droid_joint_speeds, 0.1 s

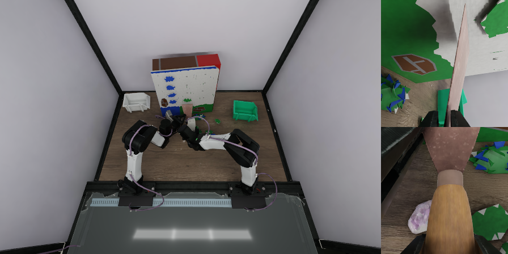R joints 55 110 62 4 36 33, 353 16 84, 81 11 -58, 11 -99 -4, 28. L joints -29 120 43 71 8 -78, 434 47 111, 80 -60 -10, -5 -24 97, 7. Camera -168 0 958, 52 1 -85, 0 -100 -1

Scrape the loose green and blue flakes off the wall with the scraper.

[-0.06, 0.10, 0.11, 0.01, -0.04, -0.06, 1.00, 0.06, 0.05, 0.12, -0.07, 0.06, 0.01, 0.95]
